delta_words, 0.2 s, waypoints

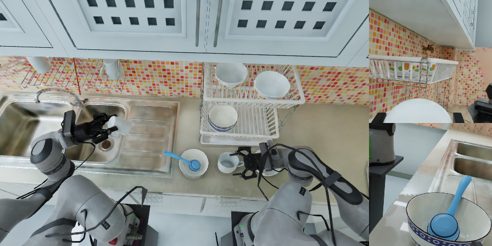R 201 970 362, -97 24 -4, -8 -16 98, 88. L -301 757 471, 96 -19 22, 21 -7 -97, 59. Camera 1105, -1 85 52, 100 2 0

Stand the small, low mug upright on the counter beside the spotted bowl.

R left 51 up 7 away 14 tipnear 1 cw 1 tipleft 1 close 1 L right 25 down 2 near 23 cw 6 tipright 3 close 40
